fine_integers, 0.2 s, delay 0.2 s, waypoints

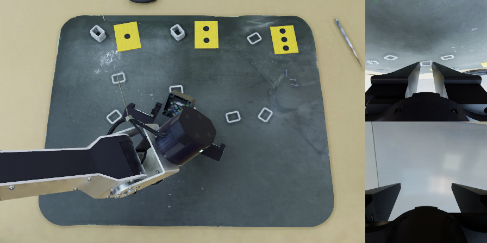R 233 -359 174, 98 -19 2, 19 97 -12, 88. L 259 -14 35, 68 -32 -67, 44 90 2, 19. Camera -7 -5 706, 35 0 -94, -1 -100 -1
23291,-35865,17421,496,15519,-2486,8780,25934,-1360,3501,5301,22482,-2114,1903

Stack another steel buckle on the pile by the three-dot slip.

23291,-35865,17421,496,15519,-2486,8780,30758,-4349,4880,8193,21495,-3700,1286
